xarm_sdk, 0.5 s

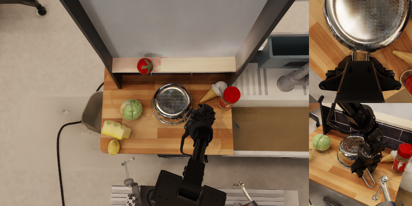R 266 -56 14, 8 11 -99, 81 -59 0, 31. Camera 149 0 785, 22 8 -97, 3 -100 -7
arm.set_servo_cartesian([265.8, -56.0, 13.7, 179.9, -7.6, 54.0])
arm.set_gripper_position(541)

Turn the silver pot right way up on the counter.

arm.set_servo_cartesian([265.8, -56.0, 13.7, 179.9, -7.8, 54.2])
arm.set_gripper_position(0)
